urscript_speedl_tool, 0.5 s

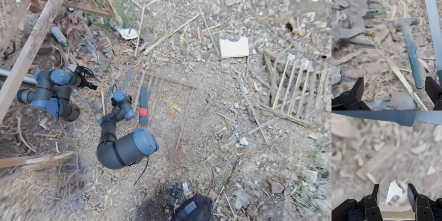R -282 1281 300, 0 100 0, 18 0 98, 43. L -527 1111 424, 12 97 23, 89 0 -46, 88. Camera 1294, 0 98 21, 100 0 0

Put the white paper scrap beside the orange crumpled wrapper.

speedl(in_tool([0.000, 0.000, 0.000, 0.00, 0.00, 0.00]), a=5) # right
rq_move(133) # right
speedl(in_tool([0.000, 0.000, 0.000, 0.00, 0.00, 0.00]), a=5) # left
rq_move(1) # left
